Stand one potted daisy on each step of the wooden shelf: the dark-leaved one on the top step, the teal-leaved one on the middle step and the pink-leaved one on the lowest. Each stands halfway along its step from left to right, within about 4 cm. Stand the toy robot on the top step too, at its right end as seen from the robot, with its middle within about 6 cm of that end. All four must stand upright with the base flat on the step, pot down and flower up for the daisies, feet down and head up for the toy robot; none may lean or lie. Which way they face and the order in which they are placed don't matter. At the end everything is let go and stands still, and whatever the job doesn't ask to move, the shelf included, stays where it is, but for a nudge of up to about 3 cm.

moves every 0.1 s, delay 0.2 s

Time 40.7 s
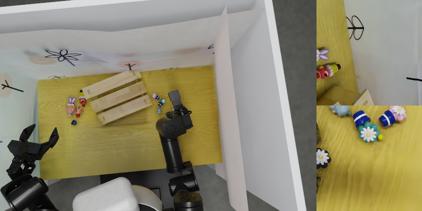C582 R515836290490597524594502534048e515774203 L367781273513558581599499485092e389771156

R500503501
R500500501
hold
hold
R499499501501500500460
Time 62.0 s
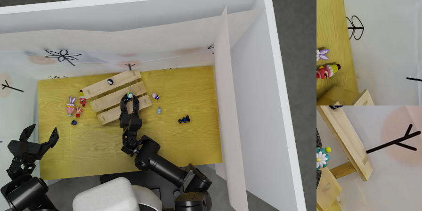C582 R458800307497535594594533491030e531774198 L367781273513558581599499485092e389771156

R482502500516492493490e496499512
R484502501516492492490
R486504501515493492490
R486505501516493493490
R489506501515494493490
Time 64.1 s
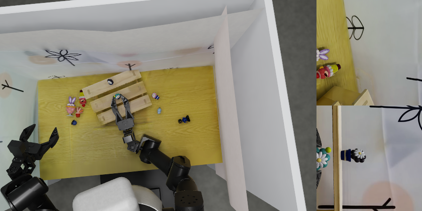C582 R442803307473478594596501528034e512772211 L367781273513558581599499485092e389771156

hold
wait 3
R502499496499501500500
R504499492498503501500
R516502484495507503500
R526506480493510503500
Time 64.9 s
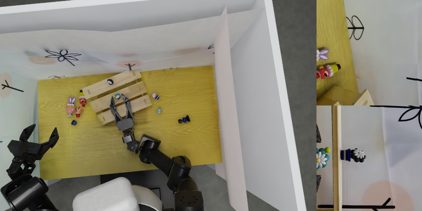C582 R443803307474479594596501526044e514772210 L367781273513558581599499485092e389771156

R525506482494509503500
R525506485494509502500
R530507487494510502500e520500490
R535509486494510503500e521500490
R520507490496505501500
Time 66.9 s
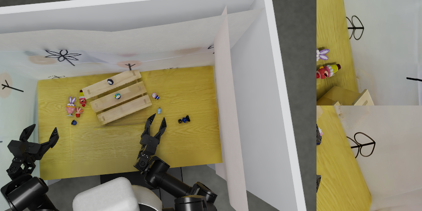C582 R497817282538527588588519456044e537772182 L367781273513558581599499485092e389771156

R526509490490514510500
R521507493491514510500
R519506494492513510500e487500485
R511503497495508506500e487500485
R512504494495509507500
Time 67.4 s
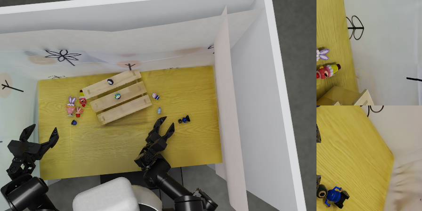C582 R509822277551550570570523433044e535772175 L367781273513558581599499485092e389771156

R512506495493510508500
R510503497495508506500
R508501499496508506500e489501497
R508502498495509506500e487502498
R509502497495510506500
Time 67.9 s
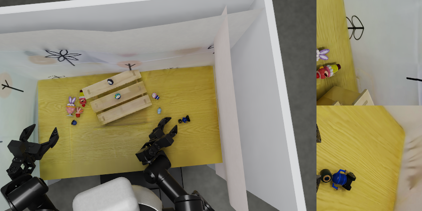C582 R513825275554562557556524421044e530772172 L367781273513558581599499485092e389771156

R507502498496506504500
R505501499495508505500
R506502497493511507500
R505499500495509506500
R504498500497506504500
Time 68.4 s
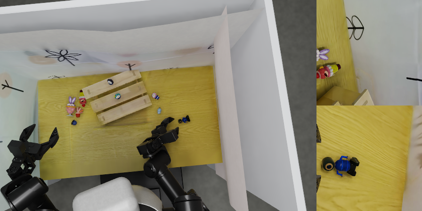C582 R516827273554573542541520411044e525773173 L367781273513558581599499485092e389771156

R502499499498504502500
hold
R502500499
hold
hold
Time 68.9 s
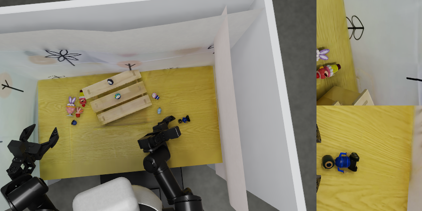C582 R517826273553577534533518407044e520774174 L367781273513558581599499485092e389771156

hold
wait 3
R502506501
R504511502
R507515503
R507514504500501501500
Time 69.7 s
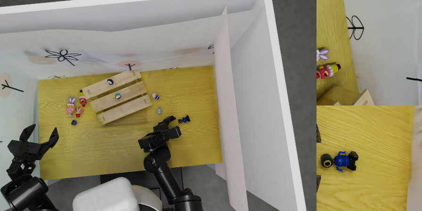C582 R518827273554577534533518407044e520774174 L367781273513558581599499485092e389771156

R507512505e510501509
R506509505e512501510
R504506504
R501506503
R502506504
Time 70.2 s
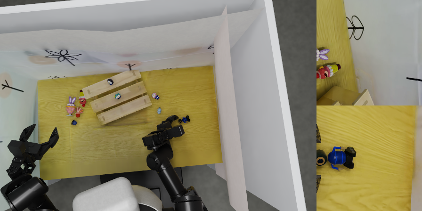C582 R522833274554578533532518407044e523774176 L367781273513558581599499485092e389771156

R503506504
R504505504e509500508
R503504503e510500508
R501501502
R498501501
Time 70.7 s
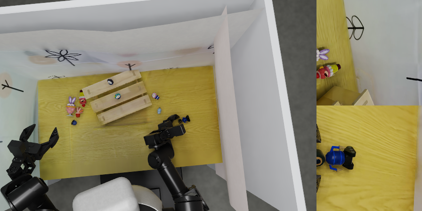C582 R523836276554578533532518407044e525774178 L367781273513558581599499485092e389771156

hold
hold
R499500500500500500460
R499500500500500500460
R499500500500500500465
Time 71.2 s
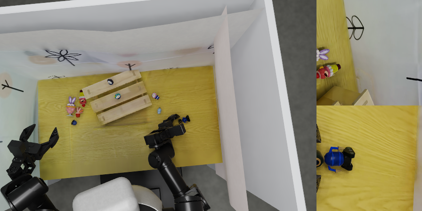C582 R523836276554578533532518407039e526774179 L367781273513558581599499485092e389771156

R500500500500500500478
R500500500500500500478
R500500500500500500478
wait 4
R499497502501500502490
R497494503503500504490
R489484512507499507490
R481476518510498510490
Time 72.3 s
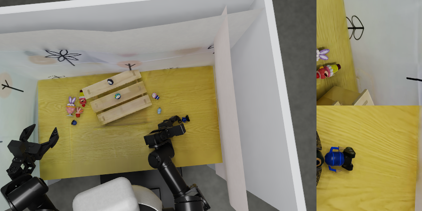C582 R522836277552578534532520407023e526774179 L367781273513558581599499485092e389771156

R473468525513498512490
R469466527513499513490
R464465528512499514490e499502514
R464463530512500515490e500502520
R464462531510499515490
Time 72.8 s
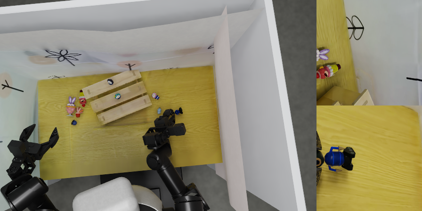C582 R510823287536579550527542414023e525774179 L367781273513558581599499485092e389771156

R463462531509499516490
R463461531507500518490
R465462530505500519490e496500532
R469463529504501519490e501499536
R470465528503500518490
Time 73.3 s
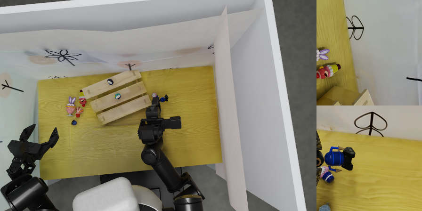C582 R491805302512578561512560421023e521775189 L367781273513558581599499485092e389771156

R470469524501500519490
R475472523500501519490e495495529
R479476521498502519490e500494530
R481478520497501518490
R483482518496502518490
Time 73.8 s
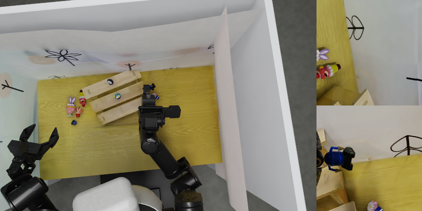C582 R476791314485577562489561422023e518774204 L367781273513558581599499485092e389771156

R487485517495503518490
R488489514494504518490e501493522
R490490513493504517490e506493522
R491492513494503515490
R491493512493503517490
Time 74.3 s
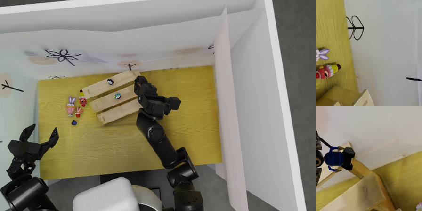C582 R467784321462574556467546417023e515771214 L367781273513558581599499485092e389771156

R494497511492504517490e500495511
R495498511492504517490e505495511
R496500510493503517490
R497501509494503516490
R499501506496502510490
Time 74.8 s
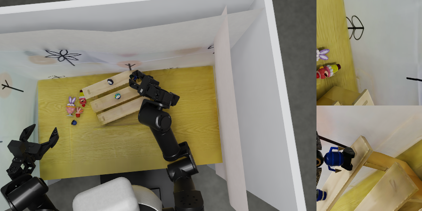C582 R462782326442566548453521414023e514769220 L367781273513558581599499485092e389771156

R500503505498502508490
R497503505498502510490e509501499
R498506504497503510490e509501498
R502505503498502505490
R501504502499502504490
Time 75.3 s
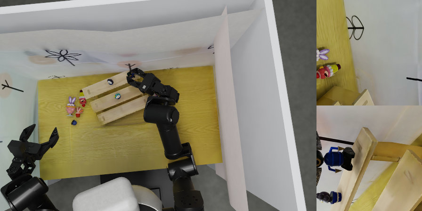C582 R459783328431556546448506415023e514769220 L367781273513558581599499485092e389771156

R500504503500502505490
R500504501499501504490e509501498
R502503500e512500501
R503500501
hold
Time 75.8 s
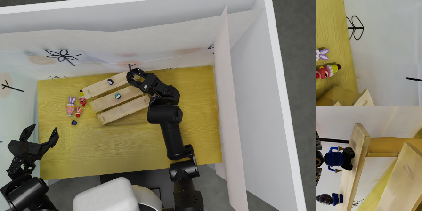C582 R459784329428551547445499416023e516769219 L367781273513558581599499485092e389771156

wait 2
R500500500501500500519
R500500500501500500519
R500500500500500500517
R500500500500500500508
hold
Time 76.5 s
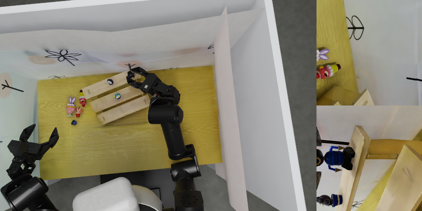C582 R459784329428551547445500416037e517769219 L367781273513558581599499485092e389771156

hold
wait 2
R504499499
R507497497499500500500
R517501489496498500500
R527506483493497500500e535497500
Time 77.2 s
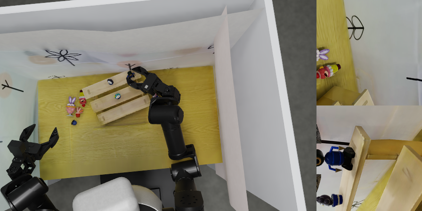C582 R460784329428551547446500416041e519769219 L367781273513558581599499485092e389771156

R522507489495498500500e531497501
R519513490497500496500
R516521484496500495500
R520526481495501494500
R519526482496502491500
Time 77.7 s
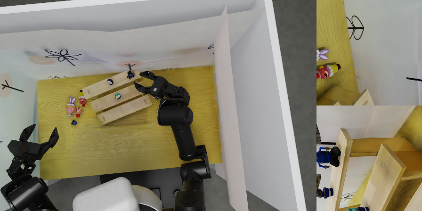C582 R469788323428556540448494415041e529769218 L367781273513558581599499485092e389771156

R519527483498503488500
R516524485499502489500
R516526484497502489500
R518528485496503488500e516496498
R514523488496502490500e514496500
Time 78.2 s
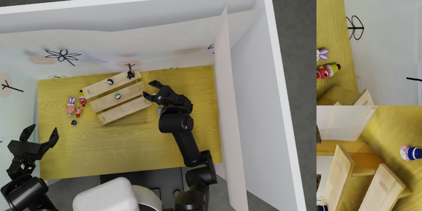C582 R479801314440570540444499417041e535770212 L367781273513558581599499485092e389771156

R514523489493501491500
R516527491490501492500
R516524494491500493500
R513520497493500495500
R511518498495500497500
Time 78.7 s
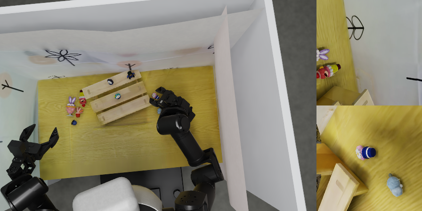C582 R487814308454583532441498419041e540768214 L367781273513558581599499485092e389771156

R509517498495501498500
R507514498496501498500
R505510499497500499500
R504509498497500499500
R503505499
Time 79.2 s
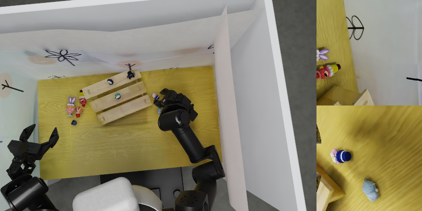C582 R492822307458587525440495420041e541766217 L367781273513558581599499485092e389771156

R502504500
R503506500e496502498
R504507499499500499500
R504508498
R503505499
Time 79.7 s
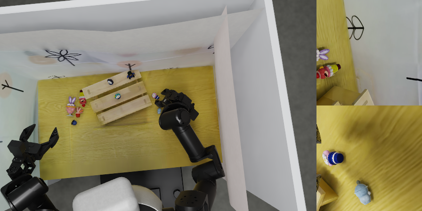C582 R494825307459588523441494420041e541766217 L367781273513558581599499485092e389771156

R501502500
R501501500
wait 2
R498504503499500500495
R495509505498498500495
R493512506
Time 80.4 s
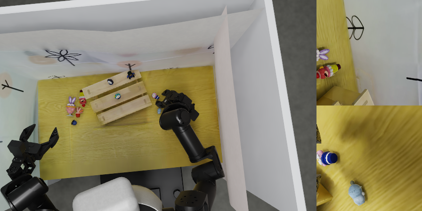C582 R494827307460589522440493420041e540766217 L367781273513558581599499485092e389771156

R493513504
R493512502498500500500
R495510501
R496507502
R496506501
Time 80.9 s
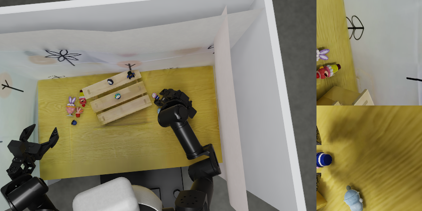C582 R492833309460589519442491419037e537766220 L367781273513558581599499485092e389771156

R496506501
R495506501
R496506501
R497503501
hold
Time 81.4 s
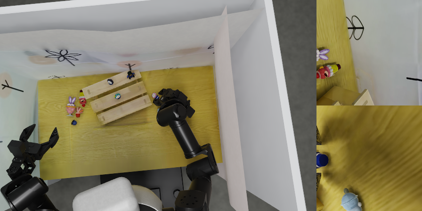C582 R490836310460590519442491419037e535766220 L367781273513558581599499485092e389771156

hold
hold
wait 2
R500500500500499500463
R500500500500499500463
R501501500500500500472
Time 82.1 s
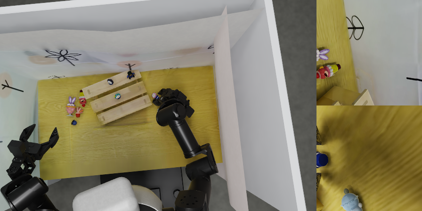C582 R490837310460590519442491419033e534766221 L367781273513558581599499485092e389771156

R501501499500500500479
R500500499500500500479
R500500499500500500479
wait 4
R502498501499498501490
R503497502499497501490
R507495507497492503490
R506495509494487505490
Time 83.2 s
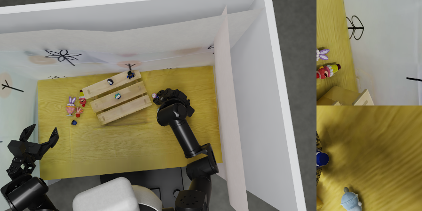C582 R490836310459589518444490418022e535765222 L367781273513558581599499485092e389771156

R513496513494486505490
R512497512494485505490
R513499510495485504490
R512499509497484504490
R512499505499483503490
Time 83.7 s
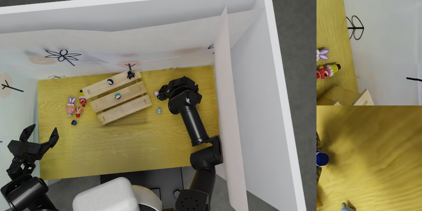C582 R493835313448585497467477408022e538757234 L367781273513558581599499485092e389771156

R511499503501483502490
R509499501504483500490
R509499500505484498490
R508500500507484496490
R508500500508484495490
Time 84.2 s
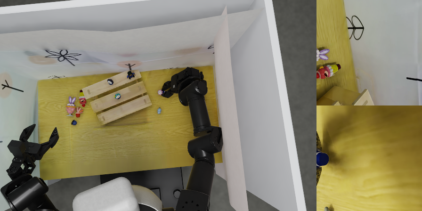C582 R499835314448584483499479402022e535747245 L367781273513558581599499485092e389771156

R506502499508484496490
R506504500507485497490
R504504500504490498490
R502503500501495499490
hold
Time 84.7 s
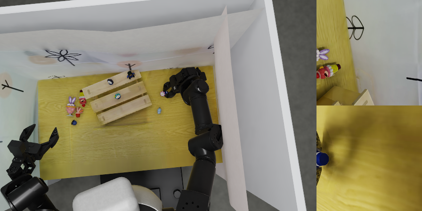C582 R502836314458589481525491404022e535745247 L367781273513558581599499485092e389771156

hold
hold
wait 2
R500500501500500500524
R500500501500500500524
R500500500500500500521
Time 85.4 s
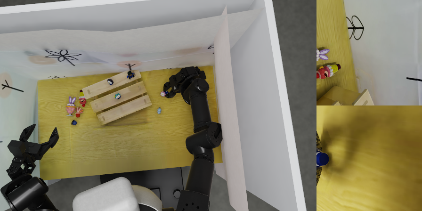C582 R502837314460589480528491404023e533743249 L367781273513558581599499485092e389771156

R500499500500500500509
hold
hold
hold
hold
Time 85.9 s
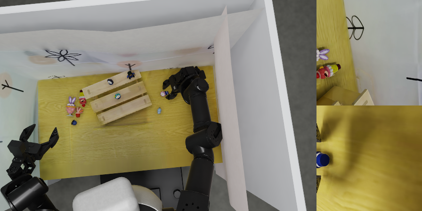C582 R502836314460589480528491404044e533743250 L367781273513558581599499485092e389771156

R499500500501500498500
R498500501501500495500
R495501501502499491500
R494502502503499486500
R493502499504498484500
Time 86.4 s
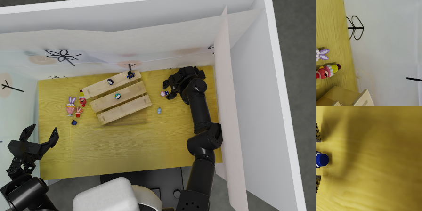C582 R502837314464591481527490404044e534745248 L367781273513558581599499485092e389771156

R493501498505498483500
R494500497506498483500
R493499496507498484500e503502497
R494499495508497485500e504501498
R498499496509496484500
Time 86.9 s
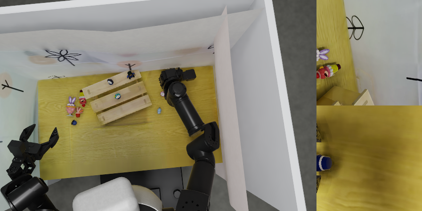C582 R501837314493599488524490403044e534749244 L367781273513558581599499485092e389771156

R498499496509497484500
R495500495509498485500
R494501496508498486500
R494502496507498487500e486499505
R496501497505499491500e490495506
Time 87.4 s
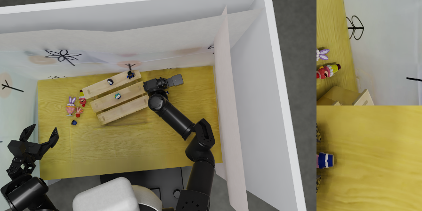C582 R501837314522597504526498403044e531751243 L367781273513558581599499485092e389771156

R497499500504498494500
R499499500502500497500
R498500499
R498499499
R498499499
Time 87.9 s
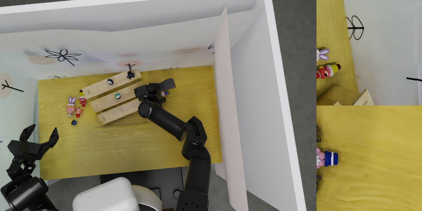C582 R500837313534593510527500404044e527750245 L367781273513558581599499485092e389771156

R498499499
R498500499
hold
hold
R500500499500500500460
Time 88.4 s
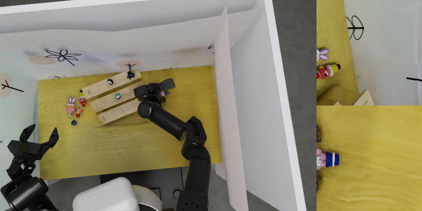C582 R500837313534593510527501404044e527750245 L367781273513558581599499485092e389771156

R500500499500500500460
R500501500500500500464
R500501500500500500474
R501500500500500500474
R501500500500500500474
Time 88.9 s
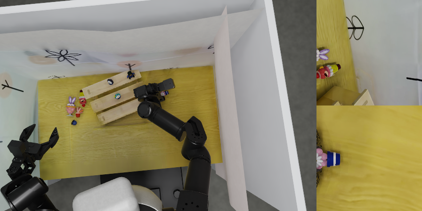C582 R500837313534593510527501404027e527750245 L367781273513558581599499485092e389771156

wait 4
R498497500501501502490
R497494500501502504490
R493487498504506508490
R489481495506510511490
R484478488506512511490e516496500
R482477485506514511490e512494502
R478476485505513510490
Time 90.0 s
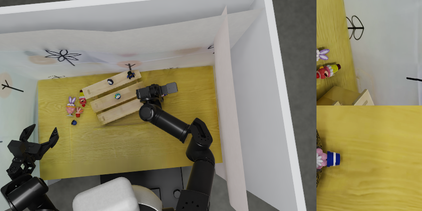C582 R497832311524596513515509402027e532751243 L367781273513558581599499485092e389771156

R475477483504513511490
R472480483501512512490
R468482484498510513490e497495506
R477487490498506509490e498492507
R476487494498502511490
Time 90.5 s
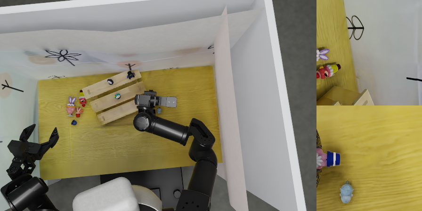C582 R486822302509599513488514402027e534750243 L367781273513558581599499485092e389771156

R469489490496502516490
R479492494498502511490
R480495495499501512490e505506493
R473496493499500516490e507512486
R473495493501501519490
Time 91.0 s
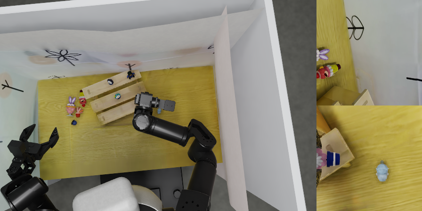C582 R474817298489599509481507402027e534752241 L367781273513558581599499485092e389771156

R475497493502502519490
R478499491503503519490
R480498492505503519490
R483500492505504518490
R485500493506505518490
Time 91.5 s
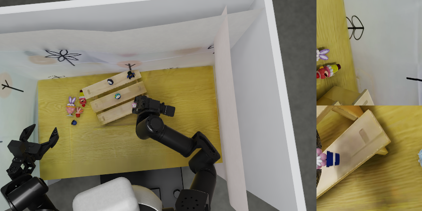C582 R461815295459590515478505403027e537762227 L367781273513558581599499485092e389771156

R486500493506506518490
R489502493505507517490
R490503494505507517490
R491504495505507517490
R497505496502505510490
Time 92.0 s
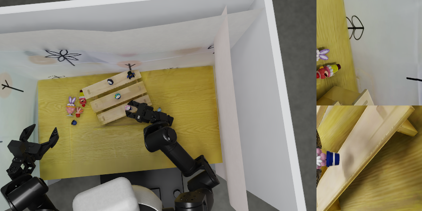C582 R452815293435570529467509406027e536772203 L367781273513558581599499485092e389771156

R499506497501505508490
R495501501504506511490
R496506498502505510490
R498507499501505510490
R497505502502506512490
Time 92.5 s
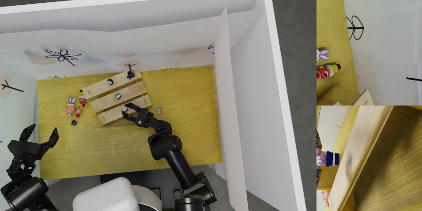C582 R448816291425552540458508410027e533774188 L367781273513558581599499485092e389771156

R499507500501505509490e486501485
R500507500500503506490e488501490
R499503502501503506490
R501502502500502503490
R501503500
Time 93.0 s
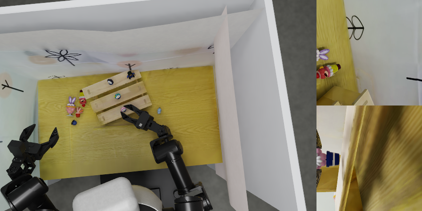C582 R446817291420538547451503413027e528774181 L367781273513558581599499485092e389771156

hold
R501498502
R501498502
R500498502
hold
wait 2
